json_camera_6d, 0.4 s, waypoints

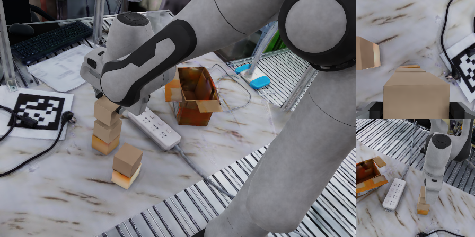R -193 -45 864, -34 61 72, -82 -57 10, 61. Camera 815, 24 -68 -69
{"arm": {"position": [-0.193, -0.045, 0.864], "rotation": [-0.466, 0.553, -0.691, -0.817, -0.568, 0.096], "gripper": 0.061}}

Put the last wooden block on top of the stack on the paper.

{"arm": {"position": [-0.191, -0.043, 0.864], "rotation": [-0.467, 0.554, -0.689, -0.821, -0.561, 0.105], "gripper": 0.020}}
